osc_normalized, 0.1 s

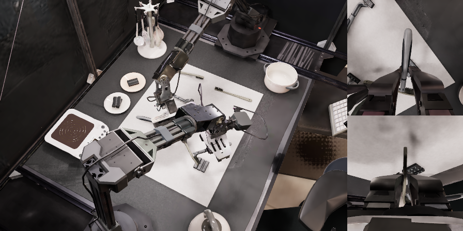R -21 105 58, -54 31 -78, -61 -78 11, 3. L -113 105 88, 0 -11 -99, -77 63 -7, 10. Camera -244 589 989, 27 -49 -83, -88 -48 0

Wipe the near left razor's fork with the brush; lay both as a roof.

[0.037, 0.013, -0.007, 0.000, 0.000, 0.000, 1.00, 0.015, 0.022, 0.000, 0.005, 0.004, -0.001, 1.00]
